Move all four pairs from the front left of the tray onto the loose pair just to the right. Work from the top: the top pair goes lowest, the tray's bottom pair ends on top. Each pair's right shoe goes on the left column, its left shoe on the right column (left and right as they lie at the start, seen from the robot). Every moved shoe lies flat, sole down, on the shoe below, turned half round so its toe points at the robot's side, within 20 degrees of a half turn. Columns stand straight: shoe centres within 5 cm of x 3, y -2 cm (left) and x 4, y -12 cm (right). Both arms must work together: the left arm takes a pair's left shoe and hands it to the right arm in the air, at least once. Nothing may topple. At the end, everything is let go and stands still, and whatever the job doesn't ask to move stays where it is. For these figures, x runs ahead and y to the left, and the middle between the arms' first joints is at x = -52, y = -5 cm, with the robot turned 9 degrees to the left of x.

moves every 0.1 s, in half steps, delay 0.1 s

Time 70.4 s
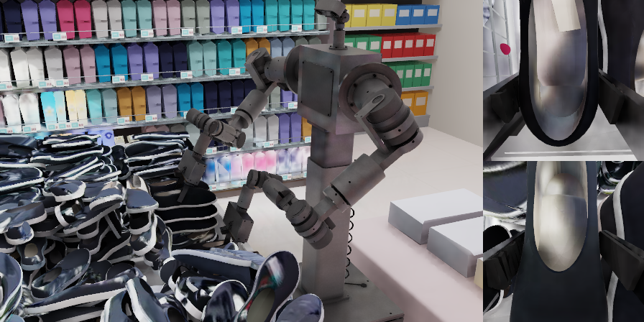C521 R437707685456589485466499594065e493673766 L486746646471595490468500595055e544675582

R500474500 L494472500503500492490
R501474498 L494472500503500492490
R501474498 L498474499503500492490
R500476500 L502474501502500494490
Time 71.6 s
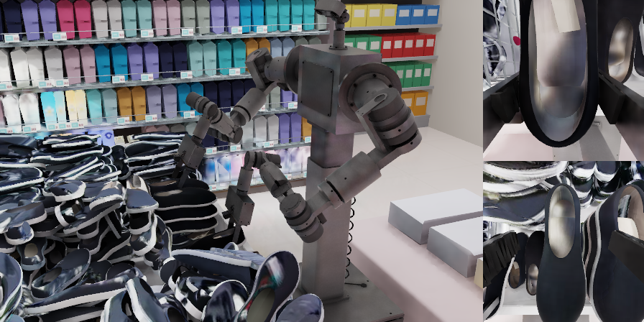C521 R437691685456589485466499594090e490666762 L490731648480598493468501595055e539670582

R500474500 L505476510500500504490
R501476498 L502476511
R501476498 L502476511499500504490
R500474500 L500476511
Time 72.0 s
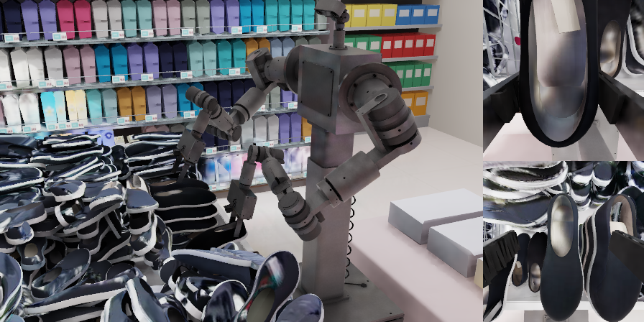C521 R437686685456589485466499594090e489663760 L492726650477597492468500595055e538669584

R500474500 L500476511499500504490
R500476500 L500474511498498506490
R501476498 L501474513
R501474498 L501476513499500504490
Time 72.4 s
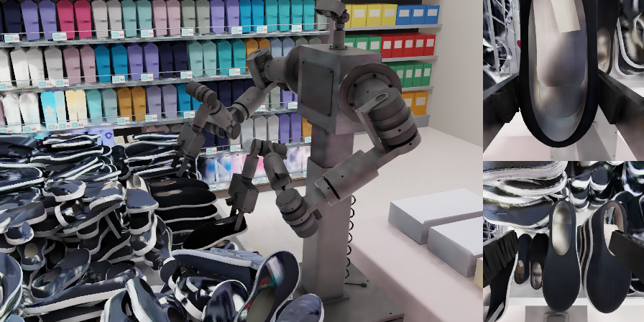C521 R437680685456589485466499594090e488661759 L492720653475596491467500595055e537667586

R500484500 L500486506
hold
hold
hold
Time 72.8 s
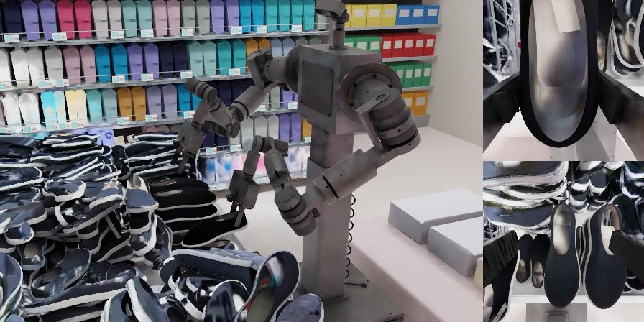C521 R437678685456589485466499594090e487659758 L492718654473596490467500595055e534665589

L499464521499500504490e481478517
L501388556496498516490e441424555
L505338572493498525490e422384578
L505372551492500523490e444400565
L501446520496502511490e480458527
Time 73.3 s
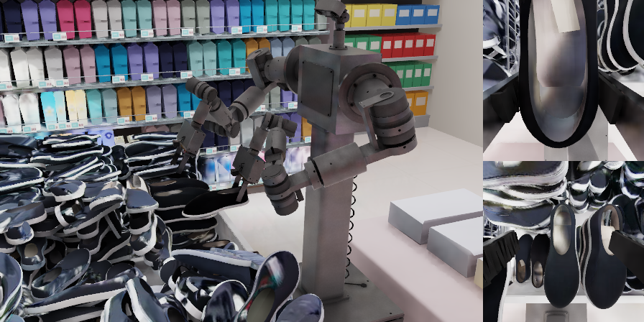C521 R437678685456589485466499594090e487659758 L493694664462591486466500594055e525651598

L499490504
hold
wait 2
R508500503500490500500 L490500505500510500490
R514500503500480500500 L480500508500518500490
